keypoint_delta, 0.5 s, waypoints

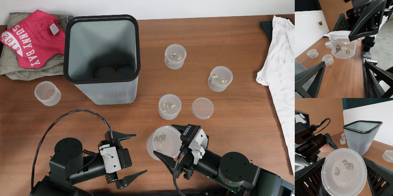R 49 624 125, -82 25 52, 56 13 82, 83. L -29 664 101, 90 30 31, 30 9 -95, 94. Camera 922, 0 93 36, 100 0 0

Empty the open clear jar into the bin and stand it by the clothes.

R499504499522511530476499465 L505495503503503503493501509
